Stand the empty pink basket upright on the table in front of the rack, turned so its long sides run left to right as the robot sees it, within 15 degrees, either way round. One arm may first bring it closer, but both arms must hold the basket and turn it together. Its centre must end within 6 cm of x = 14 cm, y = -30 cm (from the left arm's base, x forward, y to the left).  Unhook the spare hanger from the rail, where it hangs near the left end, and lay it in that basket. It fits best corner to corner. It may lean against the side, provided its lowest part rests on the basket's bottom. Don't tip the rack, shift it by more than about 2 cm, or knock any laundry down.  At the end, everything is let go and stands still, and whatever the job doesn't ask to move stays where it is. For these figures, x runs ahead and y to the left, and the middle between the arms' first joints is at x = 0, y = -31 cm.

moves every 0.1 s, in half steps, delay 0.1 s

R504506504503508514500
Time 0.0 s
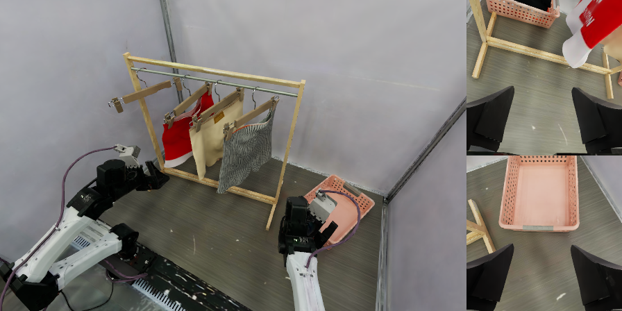C544 R572677352566546559565505424089 L431665393539535585590465473089

R509510509507518527500
R514518518511532547490
R520516522518546564490
R519512526523556575486
R514518522524562579492
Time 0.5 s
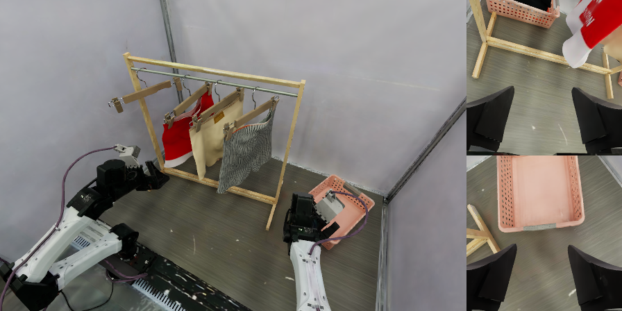C544 R575682355563559550547521415078 L431665393539535585590465473089

R508524517522566581488
R507526513518570580493
R507526511516574580491
R505524509514578578495
R504526504511582575495
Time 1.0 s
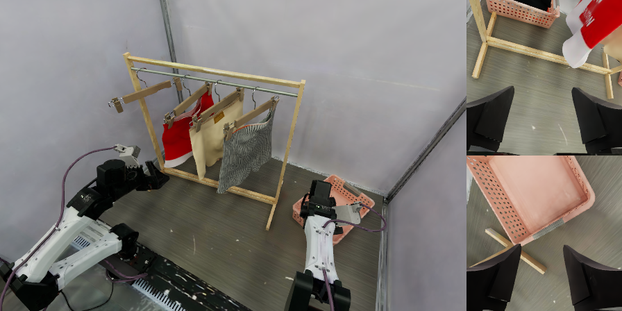C544 R580687360549580534496541409063 L431665393539535585590465473089

R502530502507584573500
R502532500501584570500
R502536496497586568500
R501532494496578560500
R499526492495570552500
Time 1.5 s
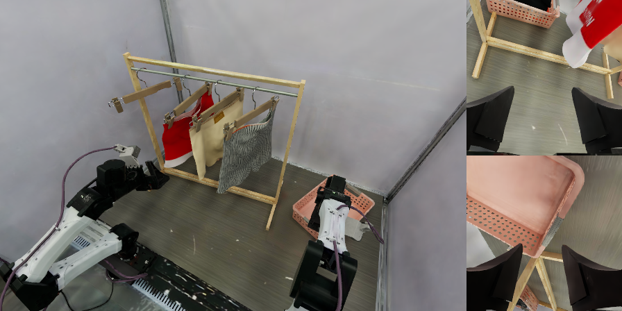C544 R583695363526595519441531425061 L431665393539535585590465473089

R493512487494548536500
R491500489496530524500
R491492489495518514500
R493490489495510510500
R497490490495508506500
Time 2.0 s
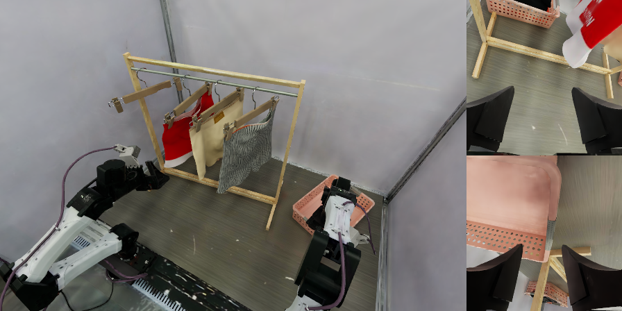C544 R582697363516598514425522437061 L431665393539535585590465473089

R497494490495506506500
R497496488493506505500
R497496488493506505500
R497494488493506505500
R497494488493506505500
R497494488495506506500
R499494490495506506500
R499494490496506504500
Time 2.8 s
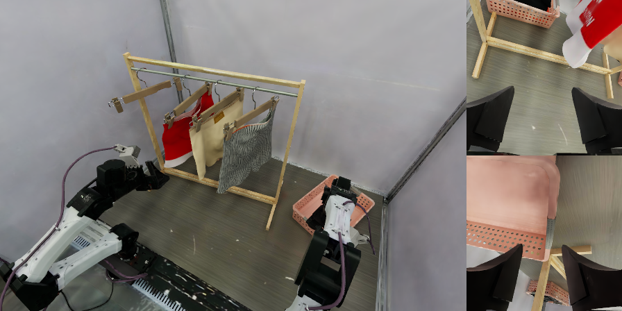C544 R582697363516598514424521438061 L431665393539535585590465473089

R499494490496506504500
R499496490494506503500
R499494490494504503500
R499496490494504503500
R499494488494504503500
R499494488494504503500
R499494490494504503500
R499494488496504504500
R499494488494504503500
R499494490494504503500
R499494488494504503500
R499494488496504504500
R501508490494504503500
R503520490494504503500
R507544491494504503489
R509564491496506504489
R509580489494506503486
R511584491494504503493
R512568497496504502491
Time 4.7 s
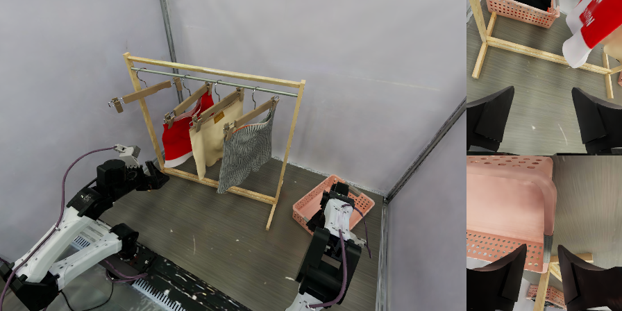C544 R583707362515598512424519438045 L431665393539535585590465473089

R512556497498504502495
R511536495
R507520493
R503512490496502502460
R499510486496502504460
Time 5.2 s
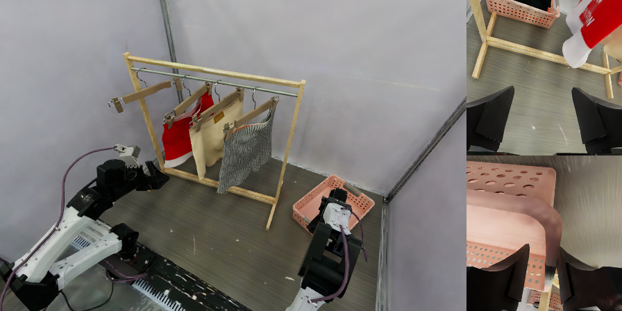C544 R585713364516598514423521440027 L431665393539535585590465473089

R496510483494502503474
R498508484494502503491
R498508484494502503491
R498508484494502503491
R494488479494500503491 L501490488503512510500
R489468473494500503491 L500478476506522523500
R482438460494496503491 L502462458510540539493
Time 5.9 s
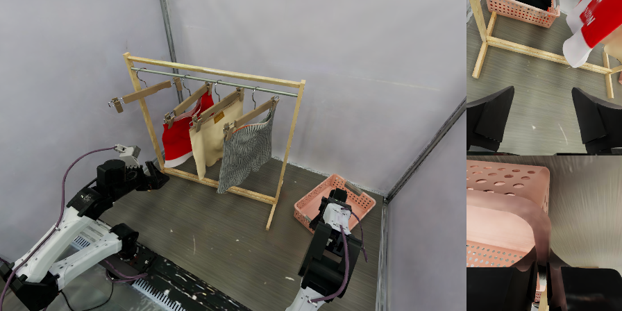C544 R585713364516598514423521439011 L431666393540537584590467472089

R473406445494494503491 L506440444517556552493
R459394426496490502491 L518436438518572558492
R452392419500486500491 L525452434518578562500
R443418412504480498491 L534474437513582566494
R432452399500478500491 L540488442512584565500
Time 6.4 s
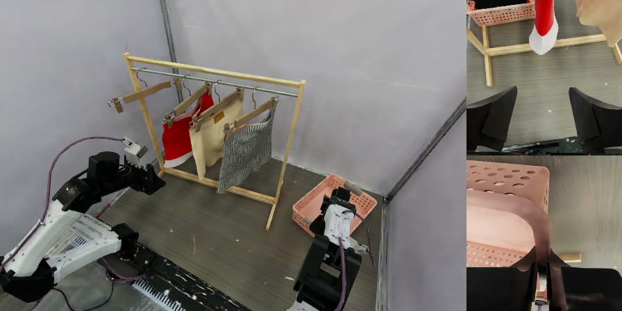C544 R578699353515598514426520435011 L435657383557545569578497438079

R422482392496476502491 L545492448512586561494
R422490396496474502491 L547492454514584558500
R421486406500474500491 L553494455515586554495
R420482412502472500491 L559494454517588552500
R418484415504472500491 L565496456519588548495
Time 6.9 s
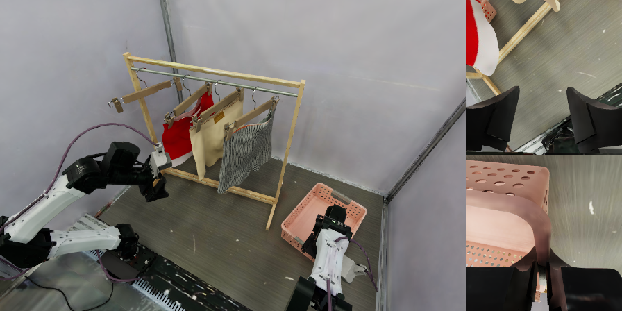C544 R565698333512598513435518427011 L447658375564567538533521408072

R410488417502470500491 L566496458519588546500
R406492416500470502491 L570498459522586542495
R404494418498470502491 L572498459524586541500
R404494420498472504491 L577500455526588537500
R404498420496474504491 L577502457528588537500
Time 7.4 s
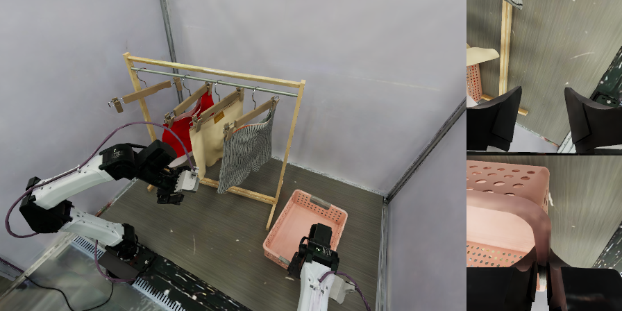C544 R548696318510598518450521416011 L463662367553584511473529408066

R418498431496480504491 L578498462531588533495
R436500441494488503491 L582500464533590531495
R468502461494500501491 L586504466533590529495
R488504477492506499491 L590506465535592528500
R503502486494510497491 L594506465536592524500
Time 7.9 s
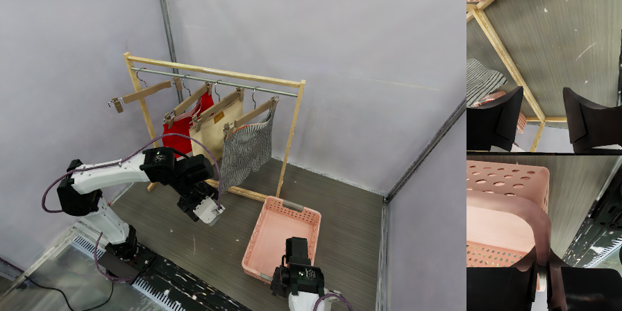C544 R536696309506598519461520410011 L483667358537593500425530441061

R507500493496508496491 L598506464538594522500
R507498495498506496491 L602508462538594520500
R506498497498504496491 L606510460538596518500
R506498497 L607516454537596516500
R506498497 L603518452537596516500
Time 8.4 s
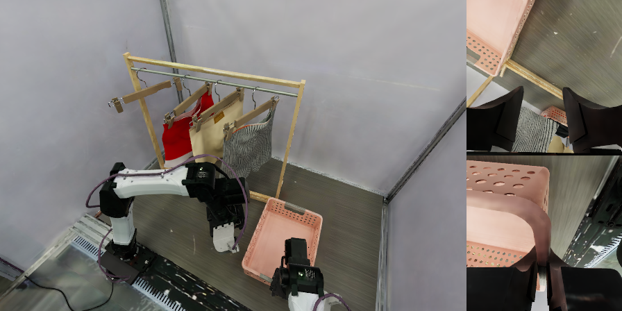C544 R536696309506598519459519411011 L506672349526597501404526496061

R506498497 L587516454533586513500
R506498497 L570512461529576511500
R506498497 L532500479521552508500
R506498497 L505488494513532507500
R504498498 L490480503510518505500
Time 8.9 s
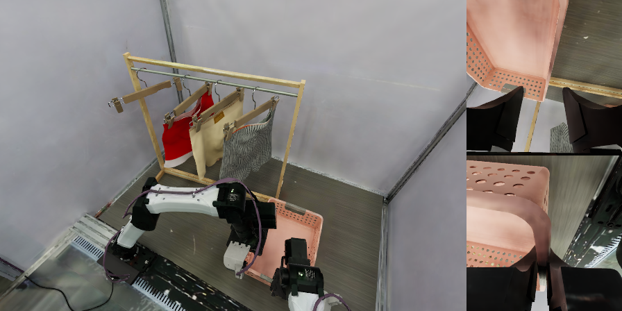C544 R536696308507598518459519411011 L521679341522597505409519537061

L487476505506510503500
L487482505506508503500
L488484503504506502500
L488484503504506502500
L488484503504504502500
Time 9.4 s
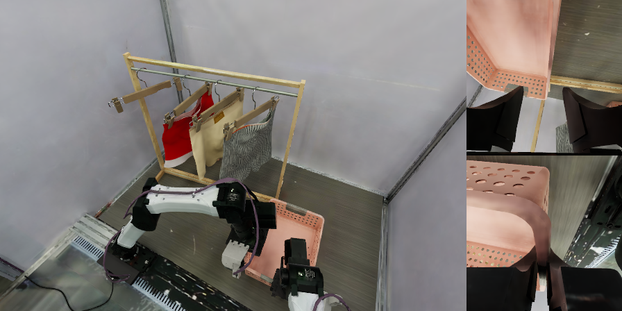C544 R536696308507598517458519411011 L521678341522597505410518540061

L486484503
L486484503
L486484503
R500496502 L486486503
R500496502 L486486503
R500496502 L488486501
R500496502 L488486501
R502496502 L488486501
R502496502 L490484501
R502496502 L490484501
R502496502 L490484501
R502496502 L490484501
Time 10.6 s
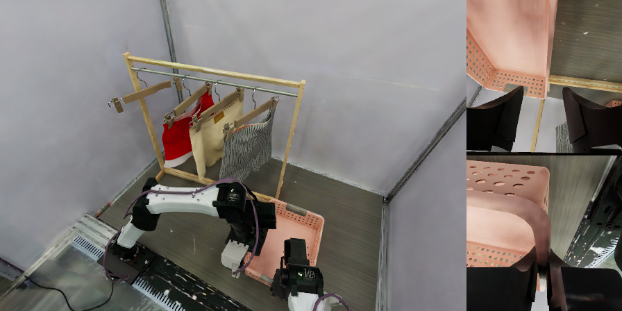C544 R536696308508598517458519411011 L521678342521598506410517540061

R500496502 L492484499
R500496502 L492484499
R500498502 L494484499
R500498502 L494484499
R500496502 L496484500
R500496504 L498498500
R502498502 L502510500
R502498504 L506532501500502500492
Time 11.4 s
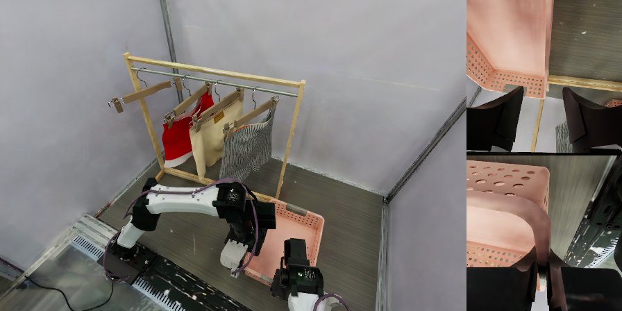C544 R536696308508598517458519411011 L520678342520598506410516541061

R502498502 L510548501500502500492
R500498504 L516554502498502498489
R500498504 L522556502498502496494
R500498504 L526556505499502494491
R500498504 L528558505499502494495
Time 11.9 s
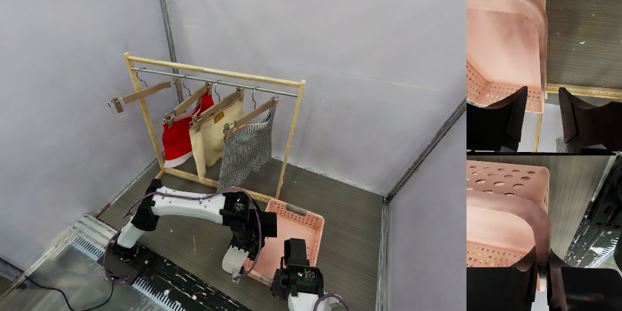C544 R536696308508598517458519411011 L521690341517598507410513542047

R500498504 L524554504498502496494
R500498502 L522550504
L518538504
L510532505
R500498502 L505522507500500502460
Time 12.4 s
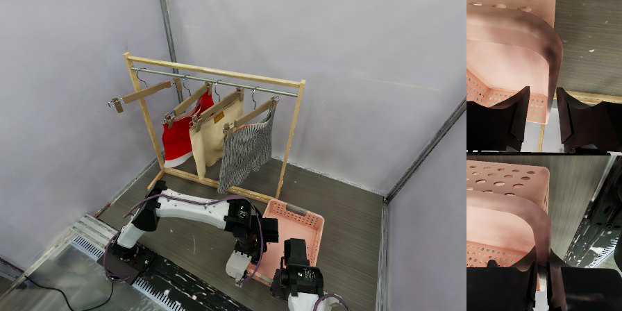C544 R536696308508598517458519411011 L524696341520598506411515542041

R500498504 L501518506500500502460
R500498502 L499516506500500504473
R496498504 L508512503498498498495
R496498504 L508512503498498498495
R496498504 L508512505498498498495
R491500505502488502491 L496512504498490498495
R487502509502480502491 L482512502498482498495
R482506514502468502491 L460514500498468498495
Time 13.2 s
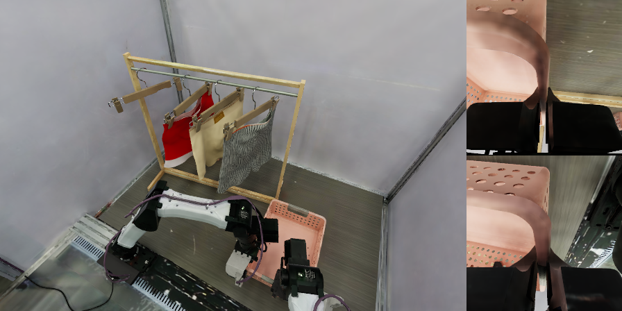C544 R537696307510598516458519411011 L524698341518598506410514542006

R474506521502456504491 L438512500500456500495
R469508527503446506491 L426510501502448502495
R469508533505444507491 L421506502504444502495
R470508535505442507491 L424504500504440502495
R470508535507440507491 L426504499504440500495
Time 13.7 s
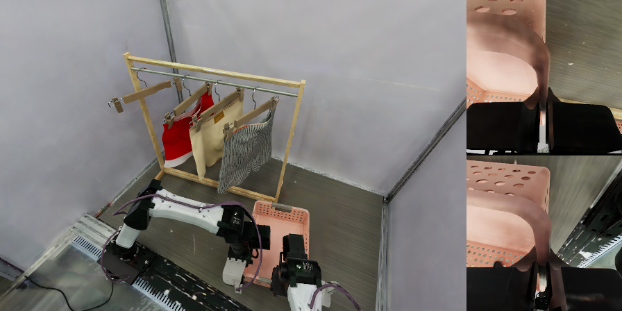C544 R535698310505599516481516403011 L513700339516598508403514519006

R470508535505440507491 L428502495506440501495
R470508535507438507491 L428500493506438501495
R470506535507438507491 L433498491506438499495
R470506535507438507491 L435498489504440498495
R470504537507438507491 L439498488504440498495
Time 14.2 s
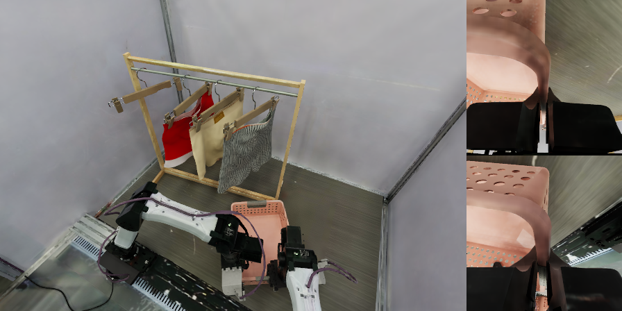C544 R533701314500599515512515402011 L502703336510599514401512488006

R468504537505440507491 L441496488504440498495
R468504535505440507491 L445496486504440496495
R468506535505440507491 L447498485504440496495
R467506533505440509491 L449498483504440496495
R467506533505440509491 L452498481504440498495
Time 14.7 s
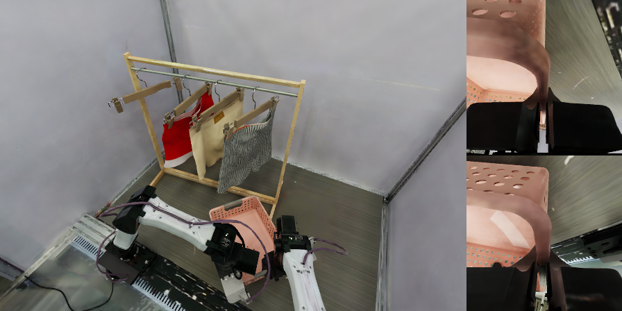C544 R530703320494599514542515410010 L494704331505598517410512458006

R465508533505440509491 L456500479504440498495
R465510531503440506491 L458504480504440498495
R463512528503440506491 L462506478506440501495
R463512526501440506491 L464508476506440501495
R461514524501440506491 L466506475504440500495
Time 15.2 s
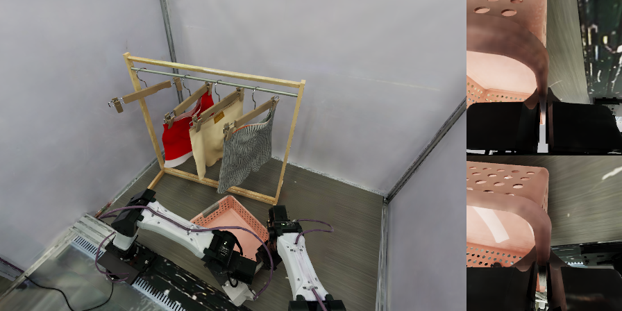C544 R526704327489599513568516428010 L488705326500598519428514432006

R462512522501442506491 L468504475504442502495
R462516516499448508491 L470508477504448502495
R465520513499454508491 L474512479504454502495
R474518503497466508491 L479508486502466502495
R480520498497476508491 L483512492502476502495
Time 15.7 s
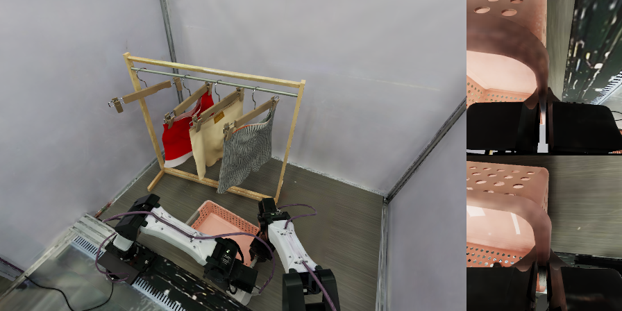C544 R521707333487599510584517449010 L485708322496598519448514416006

R485520492497484508491 L486512497504484502495
R487524491497486506491 L486516501504486502495
R487528489497488506491 L486520501504488504495
R489530487495490506491 L486524503504490504495
R489534485495492506491 L486528503504492504495
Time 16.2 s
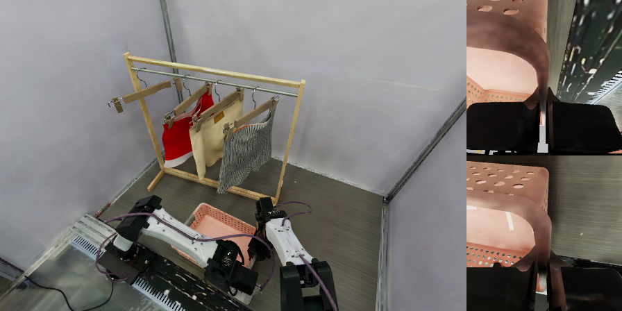C544 R520709334485598510586518453010 L485710321495598519453515413006

R490536483495492506491 L486528503504494504495
R490530483495494506491 L485524505504494504495
R490524483495494506491 L485518505504494504495
R492520481495494506540 L485512505504494504540
R492518481493494505540 L483512504504494504540
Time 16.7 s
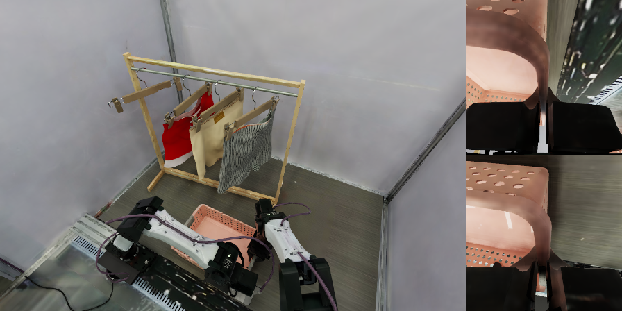C544 R520711334485598511587518454014 L485712321495598519453515413010

R492518479493494505536 L484512502503494506539
R493518473491496505500 L486510503501496506508
R493518471489496505500 L488510503502496504500
R493518469489496505500 L488510503502496504500
R493518469487496505500 L488510503502496504500
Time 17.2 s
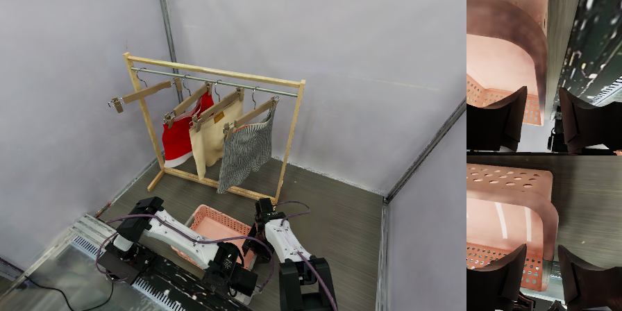C544 R520711335485598513587519455050 L485712321495598520454515413049

R493518469487496505500 L488510503502496504500
R493518469487496505500 L488510503502496504500
R493518471489496505500 L488510503502496504500
R493518471489496505500 L486510503502496504500
R493518473489498505500 L488510503502496504500
R494516475492498503500 L488508503502496504500
R494516475492498503500 L492506501
R494514475492498503500 L492506501
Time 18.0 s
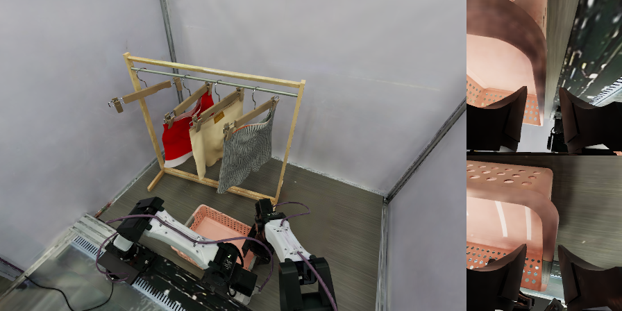C544 R519712335484598512587520455050 L484713322494598520454515412049

R494514477492498503500 L492506501
R494512477492498503500 L492506501
R494512477492498503500 L494504501
R494512477492498503500 L494504501
R494512477492498503500
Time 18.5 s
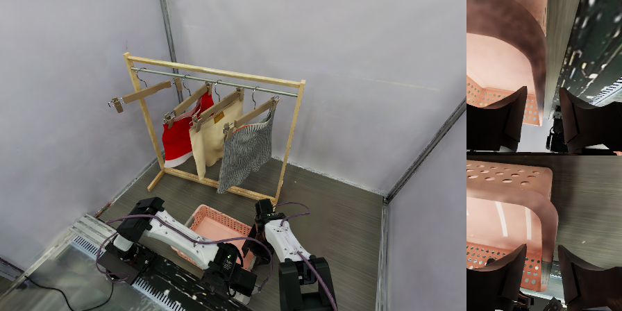C544 R519712335484598512587520455050 L483713322493598520455515412049

R494512477492498503500
R496512480492498503500
R497508486494498501500
R497504492
R499502494
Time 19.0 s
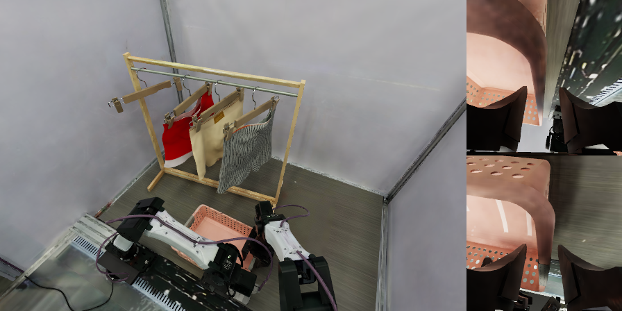C544 R519713333483598509587519455050 L483713322493598520455515412049

R499502494
R499502494
R499502494
R499502494
R499502494
R499502494
R500502496
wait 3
R504480496 L502478496
R509460495 L503456492
R519428492500500498500 L505420490496498498500
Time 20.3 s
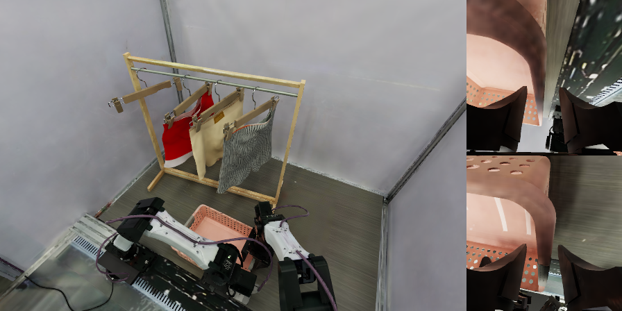C544 R519714331483598506588518456050 L483713322492598521455515412049

R526396499506500499500 L505384488492496495500
R546380503517498492500 L493358511481490488500
R565382494520496486500 L476340536472484483500
R589400479519492476500 L455324568458474474500
R607414473519490468500 L450310594452468461500
